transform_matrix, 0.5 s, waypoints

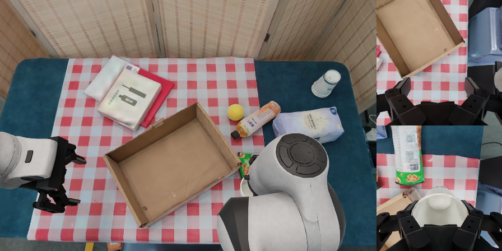R 328 -197 205, 2 -4 -100, -100 -4 -2, 65. L 329 233 284, 0 -31 -95, -100 -3 1, 85. Camera 217 -30 869, 40 1 -92, 1 -100 -1
right matrix: 0.035 -0.999 0.018 0.328 -0.999 -0.036 -0.037 -0.197 0.038 -0.017 -0.999 0.205; gripper: 0.065
left matrix: 0.028 -1.000 -0.004 0.329 -0.952 -0.026 -0.305 0.233 0.305 0.013 -0.952 0.284; gripper: 0.085

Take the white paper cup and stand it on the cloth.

right matrix: 0.033 -0.999 0.002 0.333 -0.999 -0.033 0.000 -0.108 0.000 -0.002 -1.000 0.210
left matrix: 0.019 -1.000 0.014 0.333 -0.819 -0.024 -0.574 0.216 0.574 -0.001 -0.819 0.251
